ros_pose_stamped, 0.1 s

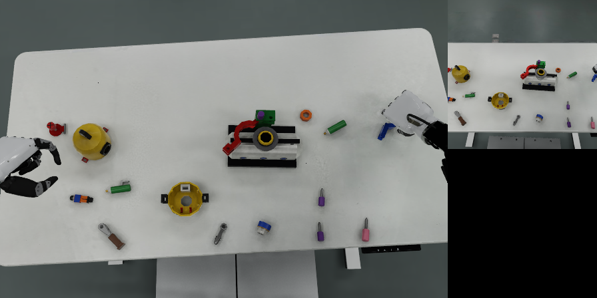R 519 -407 13, 0 0 -100, 85 53 0, 29, tips -42 125 188, -45 174 205, -49 122 151, -69 128 142, -89 134 133. L 349 346 220, -1 -65 -76, 99 -12 9, 22, tips 37 99 198, 41 158 210, 44 111 155, 65 115 148, 87 119 142. Camera 158 27 959, 30 0 -95, 0 -100 0
right_pose: {position: {x: 0.5188, y: -0.4072, z: 0.0128}, orientation: {x: -0.484, y: -0.875, z: 0.001, w: 0.001}}
right_gripper: {position: 0.0290}
right_thumb: {thumb_x: -0.0418, thumb_y: 0.1250, thumb_z: 0.1878}
right_index: {index_x: -0.0446, index_y: 0.1736, index_z: 0.2050}
right_middle: {middle_x: -0.0492, middle_y: 0.1218, middle_z: 0.1515}
right_ring: {ring_x: -0.0689, ring_y: 0.1280, ring_z: 0.1416}
right_little: {little_x: -0.0887, little_y: 0.1344, little_z: 0.1328}
left_pose: {position: {x: 0.3489, y: 0.3458, z: 0.2196}, orientation: {x: 0.711, y: 0.611, z: -0.230, w: 0.260}}
left_gripper: {position: 0.0222}
left_thumb: {thumb_x: 0.0374, thumb_y: 0.0993, thumb_z: 0.1977}
left_index: {index_x: 0.0407, index_y: 0.1576, index_z: 0.2102}
left_middle: {middle_x: 0.0438, middle_y: 0.1114, middle_z: 0.1549}
left_ring: {ring_x: 0.0655, ring_y: 0.1153, ring_z: 0.1484}
left_little: {little_x: 0.0870, little_y: 0.1186, little_z: 0.1422}

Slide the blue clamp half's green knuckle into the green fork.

right_pose: {position: {x: 0.5187, y: -0.4069, z: 0.0127}, orientation: {x: -0.484, y: -0.875, z: 0.000, w: 0.002}}
right_gripper: {position: 0.0000}
right_thumb: {thumb_x: -0.0412, thumb_y: 0.1312, thumb_z: 0.1853}
right_index: {index_x: -0.0458, index_y: 0.1655, index_z: 0.2044}
left_gripper: {position: 0.0250}
left_thumb: {thumb_x: 0.0374, thumb_y: 0.0994, thumb_z: 0.1977}
left_index: {index_x: 0.0407, index_y: 0.1575, index_z: 0.2102}
